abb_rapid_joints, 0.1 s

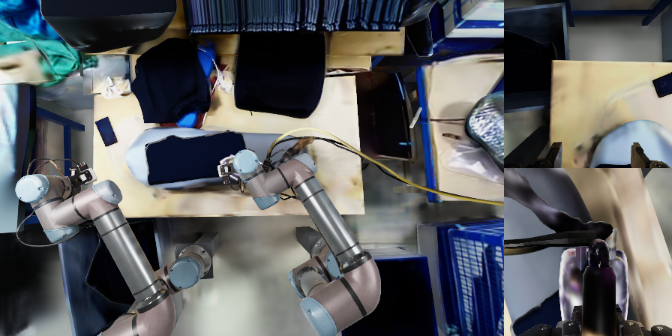R joints 117 -87 100 -103 -89 -40, 393 44 240, 1 2 -100, -92 38 0, 31. L joints 115 -96 92 -86 -90 118, 347 611 353, 1 0 -100, 100 -4 1, 70. Camera 297 28 1543, 7 -1 -100, -6 -100 0
T_ROB_R: MoveAbsJ [116.6,-87.0,99.7,-103.1,-89.3,-40.3], vmax, fine, tool0;
T_ROB_R: g_MoveTo 31.0;
T_ROB_L: MoveAbsJ [114.8,-96.4,92.4,-86.4,-89.7,117.7], vmax, fine, tool0;
T_ROB_L: g_MoveTo 70.0;

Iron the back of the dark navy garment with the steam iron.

T_ROB_R: MoveAbsJ [116.3,-87.3,99.9,-103.0,-89.3,-40.7], vmax, fine, tool0;
T_ROB_R: g_MoveTo 0.0;
T_ROB_L: g_MoveTo 70.3;
